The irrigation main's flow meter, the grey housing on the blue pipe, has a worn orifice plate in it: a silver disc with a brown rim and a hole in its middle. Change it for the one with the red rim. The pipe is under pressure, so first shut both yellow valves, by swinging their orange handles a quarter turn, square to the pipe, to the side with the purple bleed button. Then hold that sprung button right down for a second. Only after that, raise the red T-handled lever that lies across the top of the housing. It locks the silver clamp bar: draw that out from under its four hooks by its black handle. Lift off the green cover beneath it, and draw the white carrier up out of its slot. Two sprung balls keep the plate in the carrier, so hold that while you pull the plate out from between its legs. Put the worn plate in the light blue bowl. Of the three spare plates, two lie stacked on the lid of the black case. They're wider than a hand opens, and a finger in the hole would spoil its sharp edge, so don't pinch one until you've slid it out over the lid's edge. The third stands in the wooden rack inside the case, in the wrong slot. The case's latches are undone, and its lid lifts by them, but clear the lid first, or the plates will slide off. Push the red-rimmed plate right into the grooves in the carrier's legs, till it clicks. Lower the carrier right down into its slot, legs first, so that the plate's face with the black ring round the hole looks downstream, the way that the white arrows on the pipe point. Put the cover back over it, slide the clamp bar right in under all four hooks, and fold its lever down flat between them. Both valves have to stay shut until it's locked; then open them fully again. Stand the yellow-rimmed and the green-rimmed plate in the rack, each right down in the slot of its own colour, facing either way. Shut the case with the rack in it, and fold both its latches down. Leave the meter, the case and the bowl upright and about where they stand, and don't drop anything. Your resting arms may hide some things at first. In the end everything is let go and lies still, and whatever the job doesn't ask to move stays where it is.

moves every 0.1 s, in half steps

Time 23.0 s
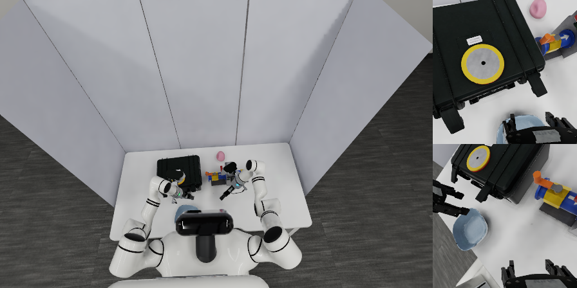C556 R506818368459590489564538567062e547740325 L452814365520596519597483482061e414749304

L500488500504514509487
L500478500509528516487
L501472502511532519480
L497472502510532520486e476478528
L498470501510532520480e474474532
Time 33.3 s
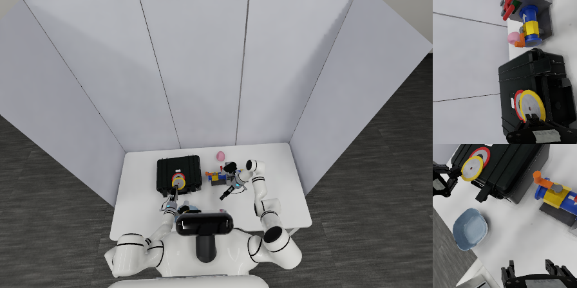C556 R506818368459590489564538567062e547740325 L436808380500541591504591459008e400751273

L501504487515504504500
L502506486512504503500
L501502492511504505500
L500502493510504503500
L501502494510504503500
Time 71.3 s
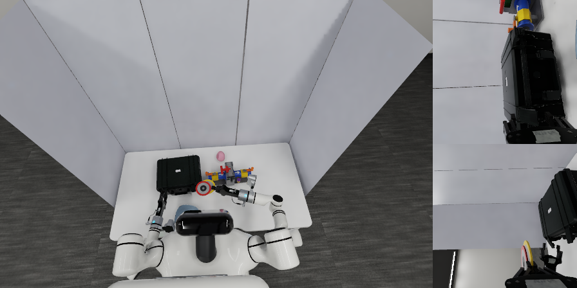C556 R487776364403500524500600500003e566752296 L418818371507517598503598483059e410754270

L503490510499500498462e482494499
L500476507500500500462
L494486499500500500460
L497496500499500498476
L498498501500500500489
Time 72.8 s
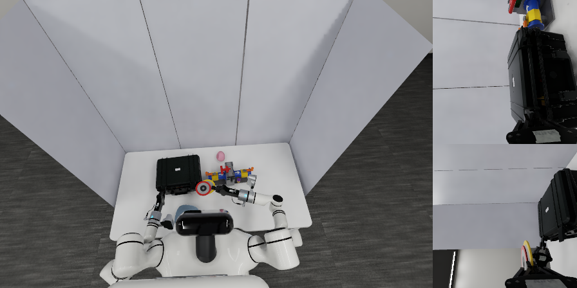C556 R487776364403500524500600500003e566752296 L418808374508521598503598479011e402749261

L496470508
L497470510499500498490
L496474508
L497472510499498498490
L495472511
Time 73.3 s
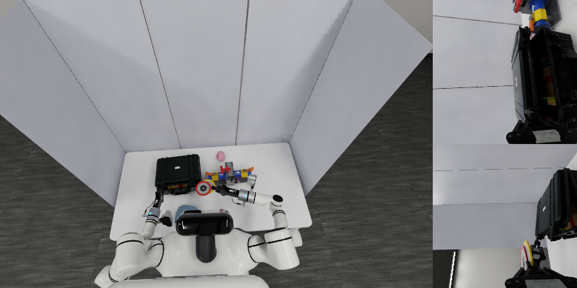C556 R487776364403500524500600500003e566752296 L417801376508523597504597477011e400747257

L495470514499500498490
L495470514
L495474511499498498490
L497478512
L495474514499498498490
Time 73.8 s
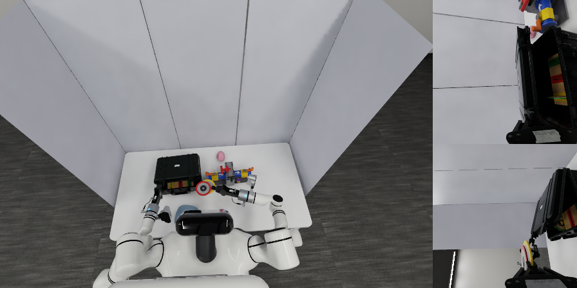C556 R487776364403500524500600500003e566752296 L417795379508525596504597474011e400747254

L495472516
L495472516499500498490
L495478514
L496478515499498498490
L496476518497498500490
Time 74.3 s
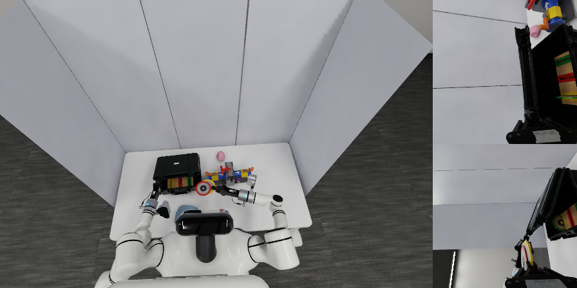C556 R487776364403500524500600500003e566752296 L416789382508527596504596472011e402747254

L496474518
L496476518498498497490
L496480515
L496480518499500498490
L495478521
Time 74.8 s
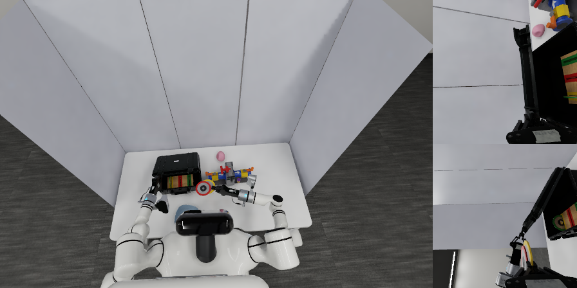C556 R487776364403500524500600500003e566752296 L416784386509530595504595470011e406750255

L497476522499498498490
L497478522
L497482520499500498490
L497484520497500500490
L497484522
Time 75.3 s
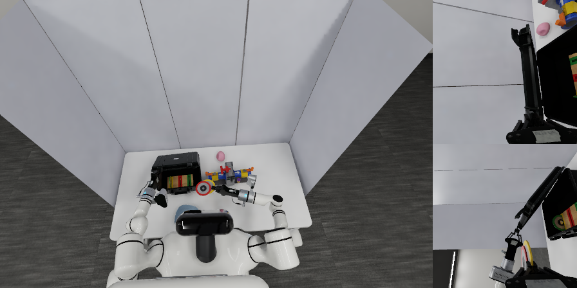C556 R487776364403500524500600500003e566752296 L415779391508531595505595468011e409752260

L496484525497498500490
L497484522
L497490517496500498490e481498521
L497490520e472496523
L495488524
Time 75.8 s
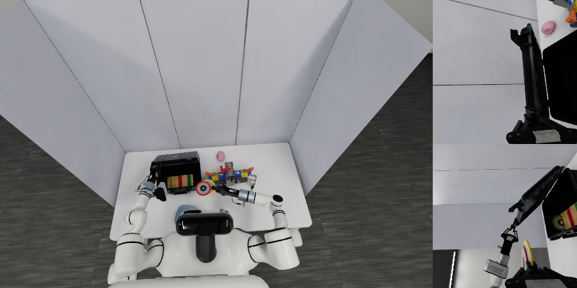C556 R487776364403500524500600500003e566752296 L414774397508533594506594467011e408753266

L496488525496500501490
L496490525
L495492521
L497494522497500500490e477494527
L496494525e474492532
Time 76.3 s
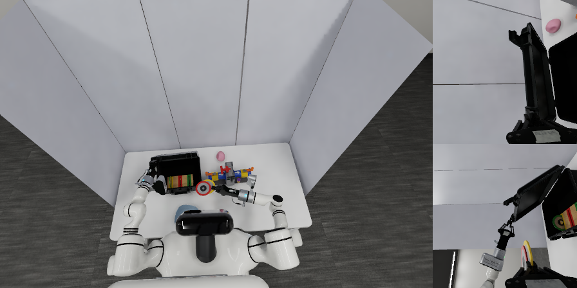C556 R487776364403500524500600500003e566752296 L413770403509535593506593465011e405753273

L495494526496500501490
L495494526
L495498521496500501490
L495500521
L496500525494500499490
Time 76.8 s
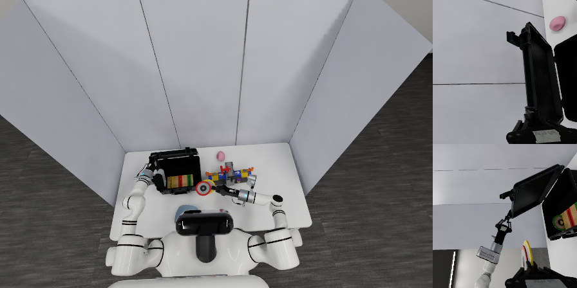C556 R487776364403500524500600500003e566752296 L413767409509536593506593463011e402751281

L495498526494500499490e482488536
L495500526494500499490
L495502521
L495504521494498499490
L493504525494498499490
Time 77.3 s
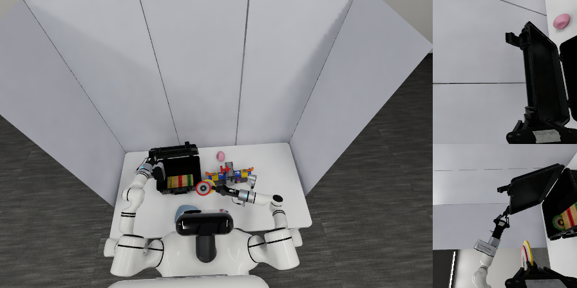C556 R487776364403500524500600500003e566752296 L412765415509539592506592461011e400749288

L493504528
L493504528494500499490
L494506522494500499490
L495508521494498499490
L493508525494498499490
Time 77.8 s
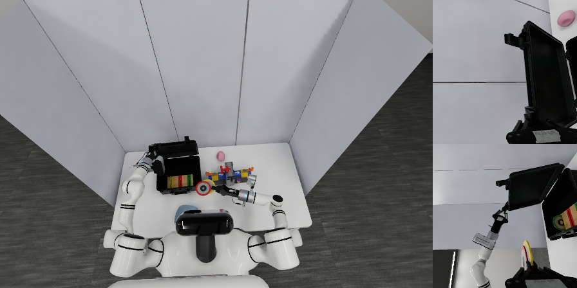C556 R487776364403500524500600500003e566752296 L411764422509541591506591459011e398746296

L493508528494500499490
L493508528494500499490
L494510519494498499490
L494510519494498499490
L493512525494498499490
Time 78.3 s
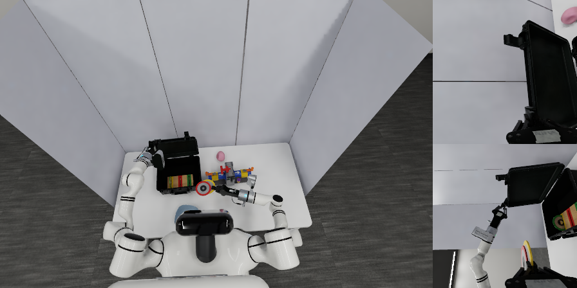C556 R487776364403500524500600500003e566752296 L410763428509543590507590457011e398742303

L493512528494500499490
L492512526493500498490e492476530
L494512519494498499490
L493514520494498499490
L493516525
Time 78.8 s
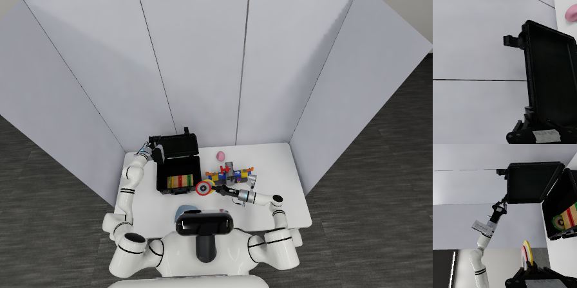C556 R487776364403500524500600500003e566752296 L409764435510545589507589454011e397738310

L493516525494498499490
L493518525493498500490
L494516519494500499490
L493516518494500499490
L493518520494498499490
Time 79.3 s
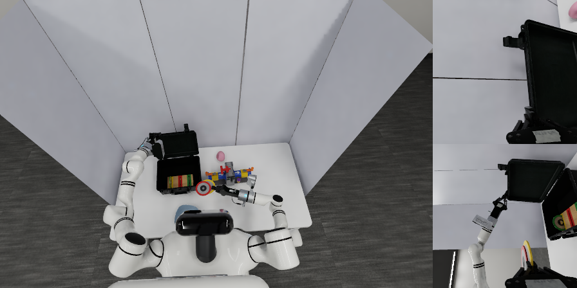C556 R487776364403500524500600500003e566752296 L408765442510547588507588452011e398733316

L494518512
L495516511
L493518515494500499490
L494516509494500499490
L496514501
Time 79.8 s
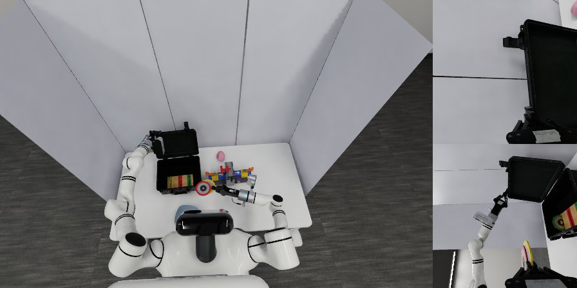C556 R487776364403500524500600500003e566752296 L408765445510548587507587451011e400730320

L496514498
L496514495497498500519
L496514495497498500519
L498512497497500500515
hold
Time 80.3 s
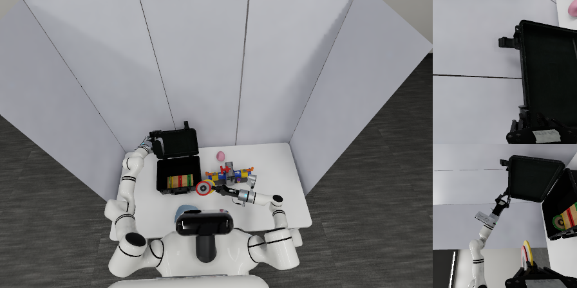C556 R487776364403500524500600500003e566752296 L407768445510550586508586449029e400730320

hold
hold
hold
L499494496
L497492490
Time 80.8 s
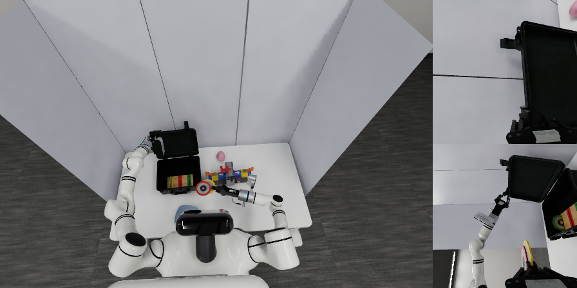C556 R487776364403500524500600500003e566752296 L408767444510549586508586450029e399730320

L495496486
L495496486
L496496488
L497496490
L496498491
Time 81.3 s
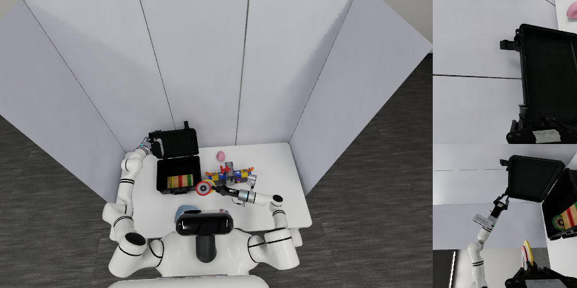C556 R487776364403500524500600500003e566752296 L407765441510549586508586450029e398731317

L496496491
L496496491
L497498492
L495498494
L495498494
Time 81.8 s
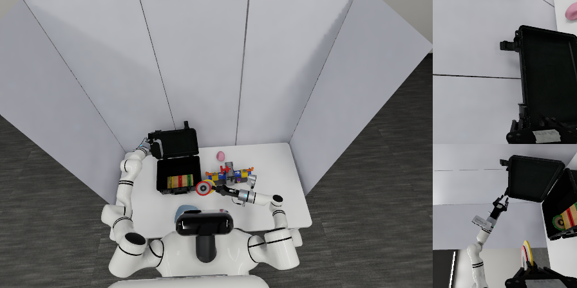C556 R487776364403500524500600500003e566752296 L407764440510549586508586450029e397732316

L496498495
L499500496
L498498494498498501494
L498498494498498501494
L499500496
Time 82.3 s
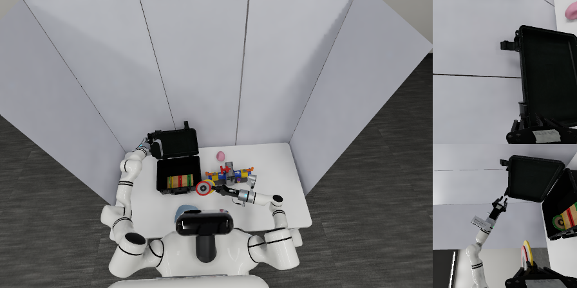C556 R487776364403500524500600500003e566752296 L407763439509550586508586450024e396732315

L498502494
L498500494
L499500496
L499500496
L498500494
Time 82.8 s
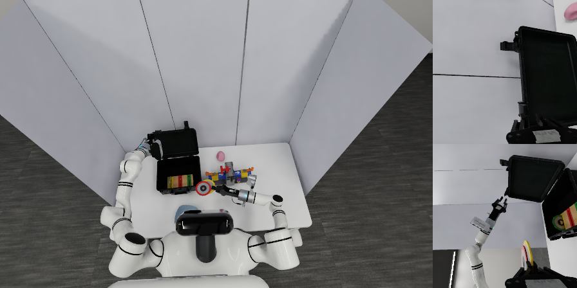C556 R487776364403500524500600500003e566752296 L407763438509550586508586449024e396733314

L498500494
L498500497
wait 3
L499502498e499502498
L502506496499498496500e500502497
L508512494496498491500e502502499
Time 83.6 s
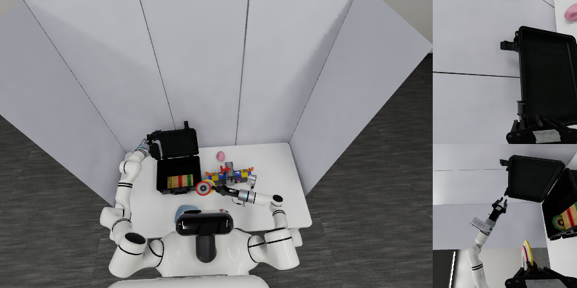C556 R487776364403500524500600500003e566752296 L407764437509550586510585449024e396733314

L517520493492496489500e504502502
L522526489489492485500e508504504
L528530487488492484500e510506503
L530534483487492482500e510506503
L533538481485488479500e510506503
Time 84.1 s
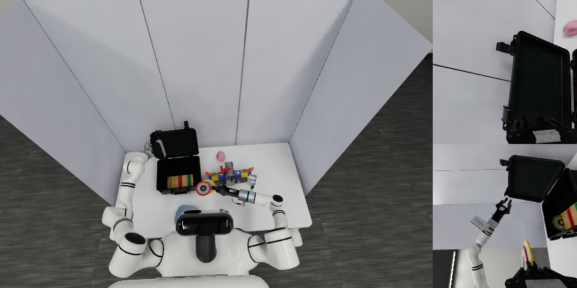C556 R487776364403500524500600500003e566752296 L412771433511558581528576442024e397734314

L535542477483486477500e512506503
L537542476481486477500e514506505
L537544473479482475500e514506505
L538544470479480475500e515506504
L537546466481478477500e515508504
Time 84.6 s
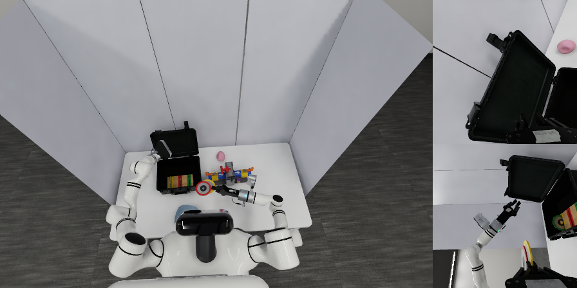C556 R487776364403500524500600500003e566752296 L420782426512569572555556438024e401735315

L536544464479476478500e517508503
L534544462478476477500e518506504
L533540464479472478500e516506505
L530540460479470481500e518506504
L530538460479472481500e518506504
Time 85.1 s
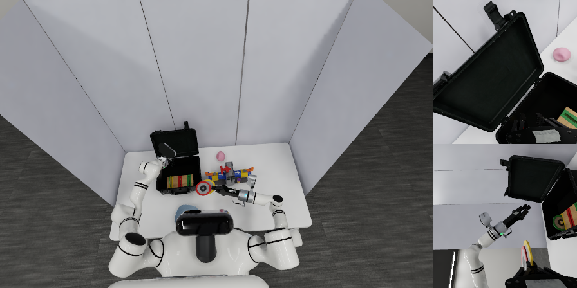C556 R487776364403500524500600500003e566752296 L427793416509579560581529449024e405737316

L528536460481470481500e517506503
L525534459483468483500e517506503
L522532459482468486500e518506504
L519528461483468487500e518504504
L520524463485470489500e518504504
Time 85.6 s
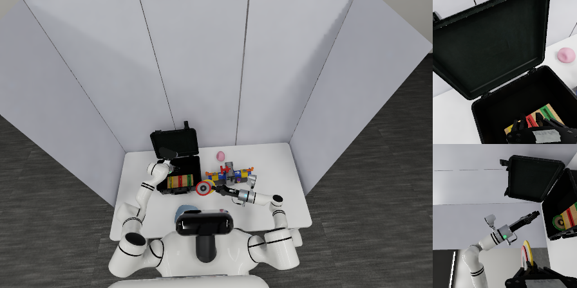C556 R487776364403500524500600500003e566752296 L432801406505587549596509474024e409738317

L517522465486472491500e517504503
L514518468490472493500e516504501
L512516469491472494500e513504501
L512514472491476494500e513504501
L509512476492478496500e511502502
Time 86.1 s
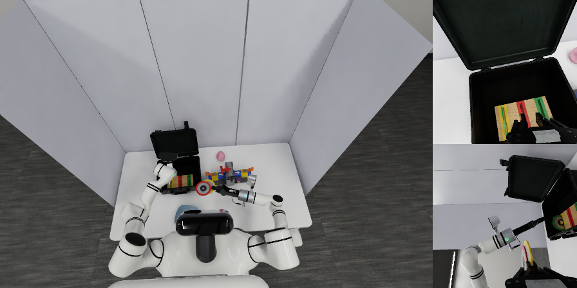C556 R487776364403500524500600500003e566752296 L434806398499591541600501501024e412739317

L509510478495480496500e510502500
L509508481496484498500e509504498
L507506485496488498500e507502500
L505504489496492498500e506502501
L504502495e503500500
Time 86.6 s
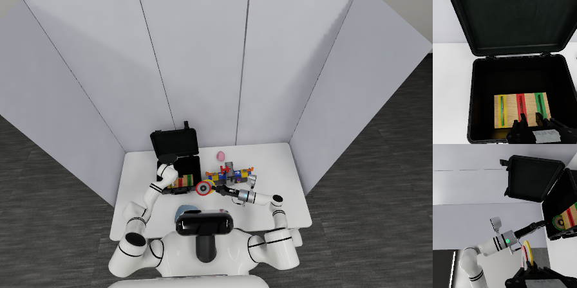C556 R487776364403500524500600500003e566752296 L435807394496593537599499513024e414740318

Le502500499
hold
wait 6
L484514502e495504494
L446546505e483512480
L412570502e473516470
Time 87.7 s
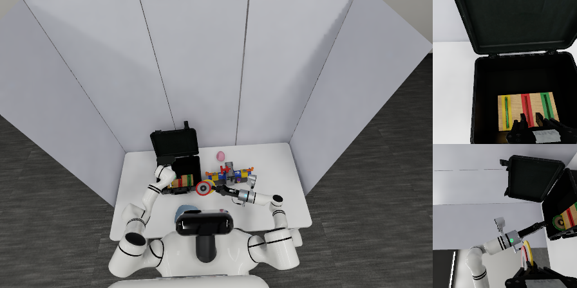C556 R487776364403500524500600500003e566752296 L429813395497593537599499512024e413741316

L419560495500496503500e477512475
L460528497e488506487
L494504502
hold
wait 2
L498508501
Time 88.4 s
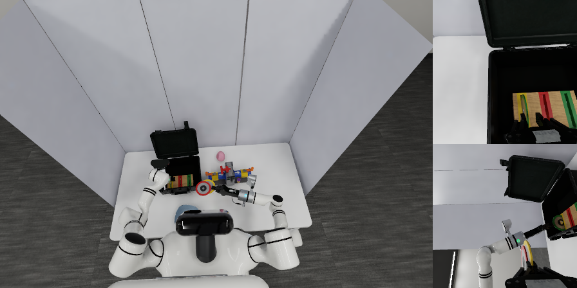C556 R487776364403500524500600500003e566752296 L422819394495593537599500513024e410742313

L498518504
L498524501
L501522502
L503522500e492496503
L502524499e490494503
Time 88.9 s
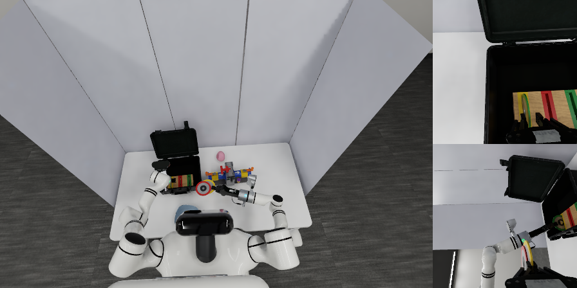C556 R487776364403500524500600500003e566752296 L422825395495593537599500513024e411742314

L497518500
L497514502
L501508502
L503504500
L503500500502500499476
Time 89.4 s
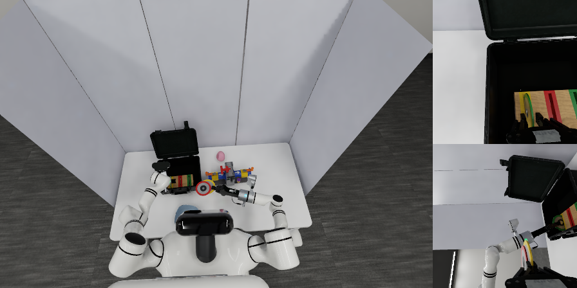C556 R487776364403500524500600500003e566752296 L421827395495593537599500514018e410742314

L502500499502500499476
L500502497500500500488
hold
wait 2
L499492498
L499482498
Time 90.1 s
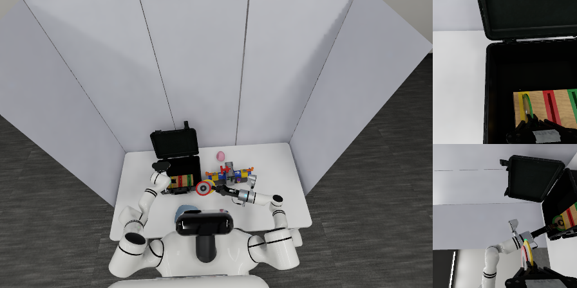C556 R487776364403500524500600500003e566752296 L422826395495593537599500513003e410742314

L498476501
L498476501
L498474501
L498474501
L498474501
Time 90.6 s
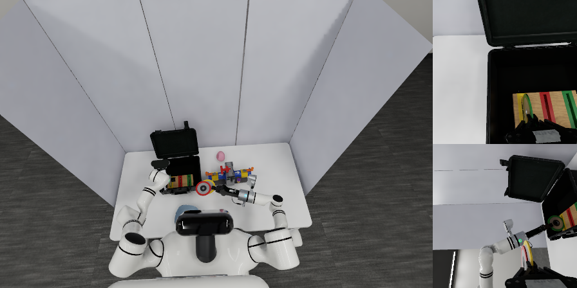C556 R487776364403500524500600500003e566752296 L422820394495593537599500513003e408741314

L498476501
L497474502
L497474502e485488506
L500482503
L500492503
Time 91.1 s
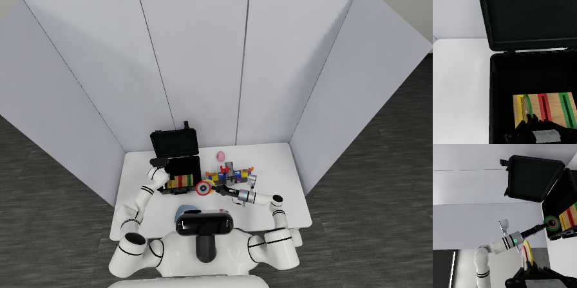C556 R487776364403500524500600500003e566752296 L421815395495593537599500514003e406739315

hold
hold
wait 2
L521502505e507496510
L571506512498500497498e530486530
L623508519496504495498e557476550
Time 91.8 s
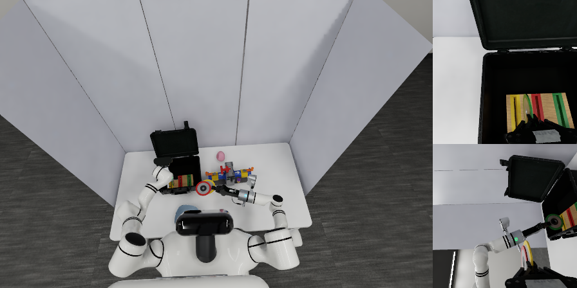C556 R487776364403500524500600500003e566752296 L430817396495593536599499515003e410737318

L643504522500504497498e573468556
L620500519504502502498e570468545
L574496513e548476529
L529496506e521490512
L504498502
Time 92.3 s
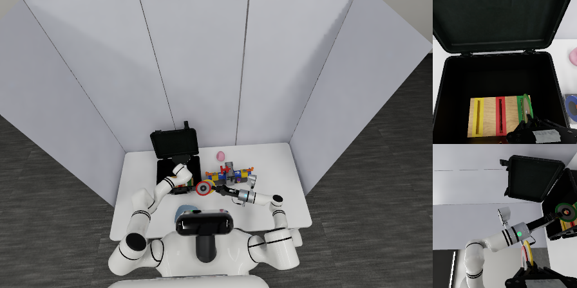C556 R487776364403500524500600500003e566752296 L450816399495593537599499514003e422732327

hold
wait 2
L500512497
L502522496
L502520496
L502514499
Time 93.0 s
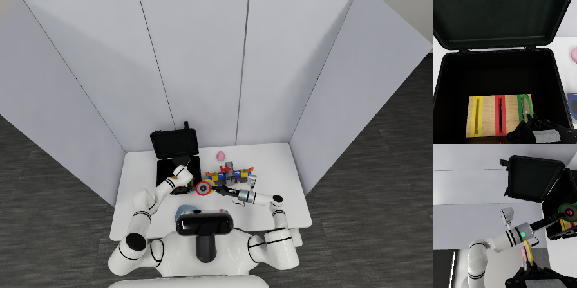C556 R487776364403500524500600500003e566752296 L450820399495593537599499514003e423733326

L500512500
L500512500
L500516500
L500518500
L502520499
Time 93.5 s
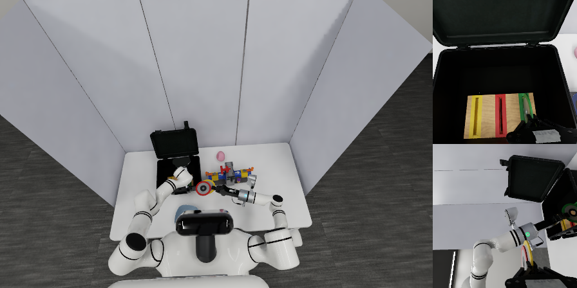C556 R487776364403500524500600500003e566752296 L450824399495593537599499514003e424733326

L503520500e509494506
L503518500e508492507
L501512504
L500506503
hold
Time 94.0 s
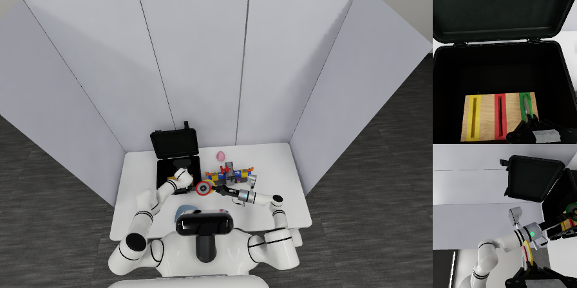C556 R487776364403500524500600500003e566752296 L450827399495593537599500514003e425733327

L502502499500500500518
L503502498500500500518
L502502499500500500513
hold
hold
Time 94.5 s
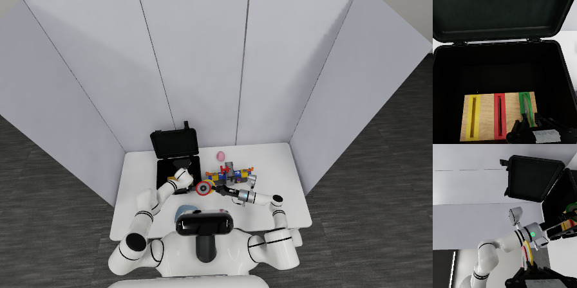C556 R487776364403500524500600500003e566752296 L450827399495593537599500514019e425733326

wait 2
L500490500
L500478500
L498474501
L496474501
L497474500
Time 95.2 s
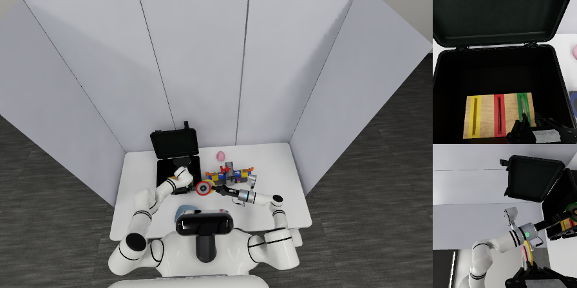C556 R487776364403500524500600500003e566752296 L451822398495593537599500513019e423732327

L498474497
L498476494
L498476494
L498476494
L498476494e483486507
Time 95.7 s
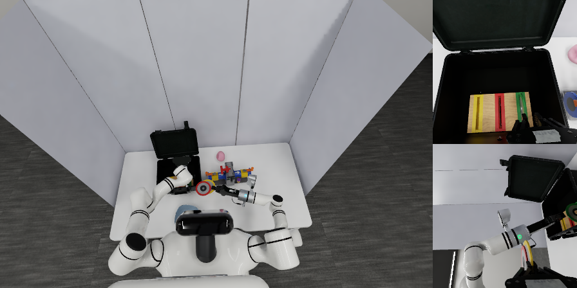C556 R487776364403500524500600500003e566752296 L451816397495593537599500514019e420731327

L497476492e483486507
L496474495
L499484498
L497494500
hold
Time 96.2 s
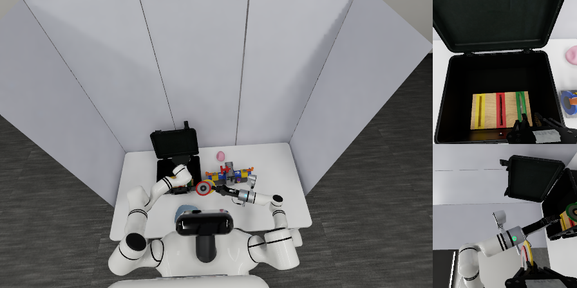C556 R487776364403500524500600500003e566752296 L451812396495593537599500513019e417729328

hold
hold
L500500503e500500500
L499500508503504500500e497500500
L501500514506510501500e492502496
L499502523508514501500e489504495
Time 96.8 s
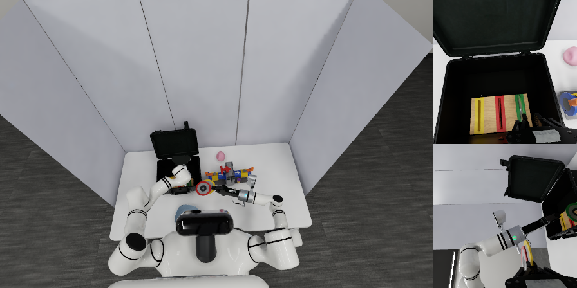C556 R487776364403500524500600500003e566752296 L451812398497592540600500509019e416729328

L500502530512518499500e485504493
L499500536513522501500e481504491
L497500537517526503500e481504491
L500498540520528503500e477506489
L500496540521532505500e476506488
